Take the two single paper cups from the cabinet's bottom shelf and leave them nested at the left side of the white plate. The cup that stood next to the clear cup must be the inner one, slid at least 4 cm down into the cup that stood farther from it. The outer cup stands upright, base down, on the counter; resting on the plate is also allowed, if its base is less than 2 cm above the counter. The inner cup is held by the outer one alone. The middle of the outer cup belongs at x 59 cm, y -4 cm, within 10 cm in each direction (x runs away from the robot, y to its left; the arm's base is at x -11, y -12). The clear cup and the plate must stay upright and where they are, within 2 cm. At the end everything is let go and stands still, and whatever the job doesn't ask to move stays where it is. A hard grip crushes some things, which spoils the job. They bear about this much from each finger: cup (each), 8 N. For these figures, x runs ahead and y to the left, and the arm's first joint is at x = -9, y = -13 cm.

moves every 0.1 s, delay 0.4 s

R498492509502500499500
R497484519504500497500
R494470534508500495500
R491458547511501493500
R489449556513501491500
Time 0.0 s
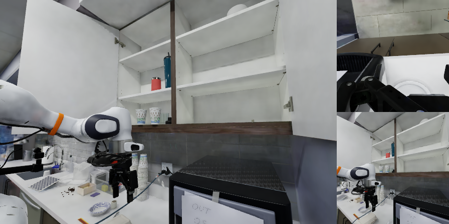C492 R459562383507599492422511561088e368488304

R488445560514501491500
R488443561515501491500
R488443562515501491500
R489444562515501492500
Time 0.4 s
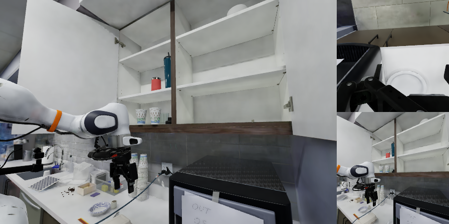C492 R458555391512599498422511561088e368488304

R489445563514501492500
R489445564514501493500
R489445565514501493500
R490445566514501493500
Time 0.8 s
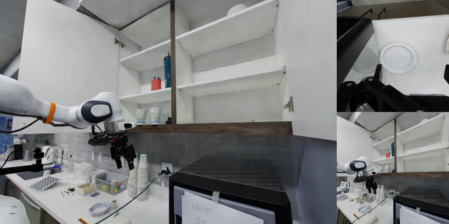C492 R454539408523597512423510562088e368488303

R490445566514501493500
R489445566514501493500
R489445566514501493500
R491445565514501493500
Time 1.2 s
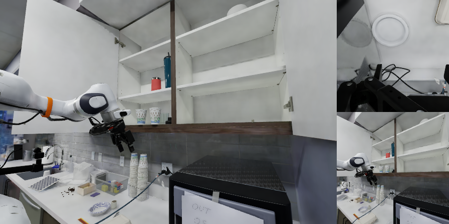C492 R451524425532591525423509564088e369486306

R493444564513501492500
R496444563513502492500
R498443563513502491500
R498442564513502490500
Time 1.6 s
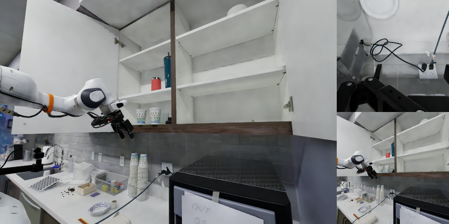C492 R446508443539584539424506564088e371483312

R498442564513502490500
R498442564513502490500
R498442563514501490500
R499448557512494492500
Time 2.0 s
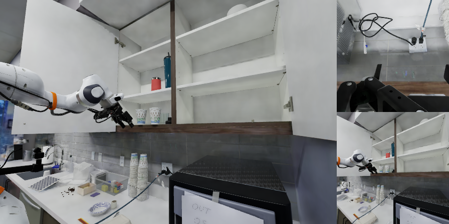C492 R442493461545574550424503565088e373480320

R499454551511488494500
R502463540508486495500
R501470532506485495500
R500480521503489497500
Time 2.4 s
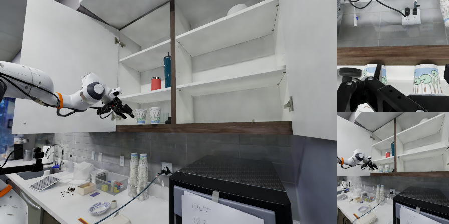C492 R439478478551562559423502564088e376477330

R499487513502492499500
R498490508501495500500
R498492506501496500500
R498493505500496500500
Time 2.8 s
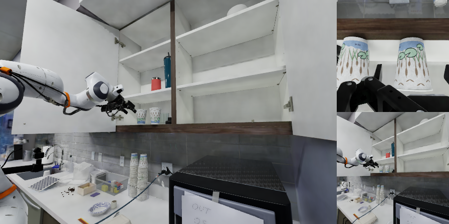C492 R439468488547554570417501556088e380476335

R498494504500496500500
R499495504
R500497503
R500499502
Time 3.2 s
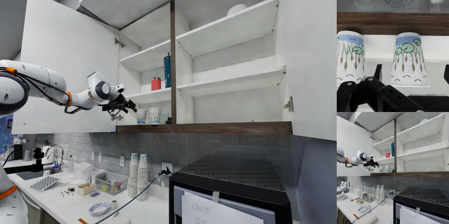C492 R438467490545553571415500553088e382475336

hold
hold
hold
hold
